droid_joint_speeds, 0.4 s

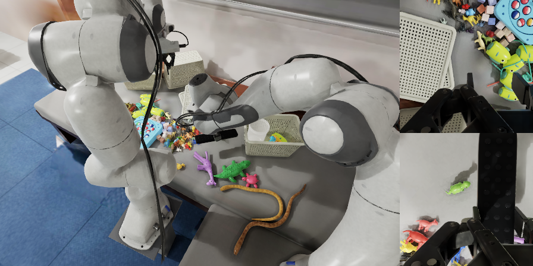R joints 35 28 22 -107 -29 125 -54, 385 173 100, 15 -20 -97, -80 -60 0, 43. L joints 24 -4 -3 -120 -1 116 -15, 492 493 289, -1 -1 -100, -57 82 0, 51. Camera -200 5 859, 58 25 -77, 39 -92 0

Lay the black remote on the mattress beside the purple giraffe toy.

[0.01, 0.04, -0.01, 0.00, -0.02, 0.03, 0.02, 0.97, 0.00, 0.00, 0.00, 0.00, 0.00, 0.00, 0.00, 0.42]
